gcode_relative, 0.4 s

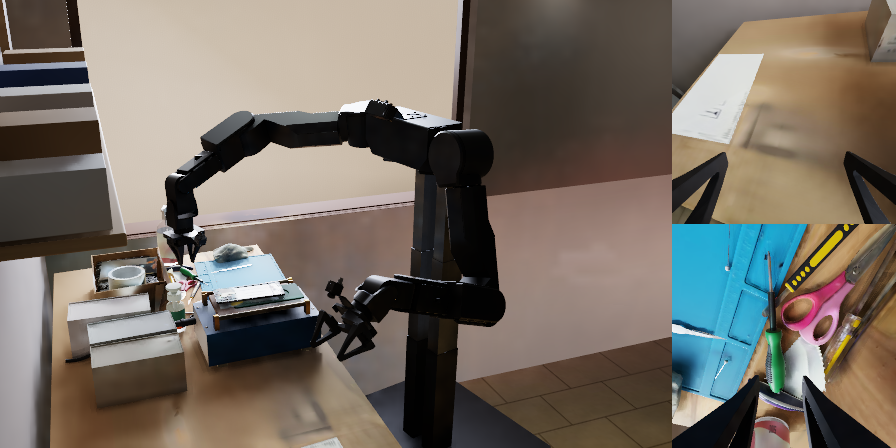R 609 -390 58, -1 1 -100, 99 15 0, 35. L 583 337 113, 85 11 -51, 3 -99 -17, 99. Base. Camera 1261 1417 853, -51 -79 -34, -84 54 0

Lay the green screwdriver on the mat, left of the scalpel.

T1 G91 G1 X-0.8 Y-2.2 Z-1.9 A-0.1 B0.1 C-0.2 S35.4
